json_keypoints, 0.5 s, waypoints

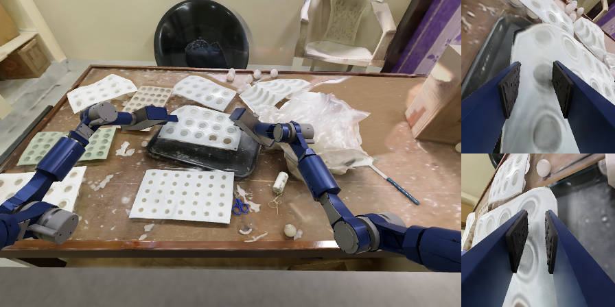R 760 -26 77, 74 33 -58, -17 -74 -65, 17. L 784 244 79, 64 -51 -58, -19 -83 52, 33. Base. Camera 116 0 657, 65 1 -76, 1 -100 0
{"right": {"points": [670.6, -66.1, 146.8, 763.0, -12.6, 89.1, 756.6, -39.6, 65.3]}, "left": {"points": [706.5, 304.4, 147.9, 778.5, 221.6, 92.5, 788.6, 265.9, 65.0]}, "base": [0.0, 0.0, 0.000]}

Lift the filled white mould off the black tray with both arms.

{"right": {"points": [639.9, -77.0, 171.7, 732.5, -24.8, 113.6, 726.7, -49.6, 91.7]}, "left": {"points": [675.2, 293.0, 172.8, 748.3, 212.5, 116.7, 757.5, 252.7, 91.7]}, "base": [0.1, 0.0, 0.000]}
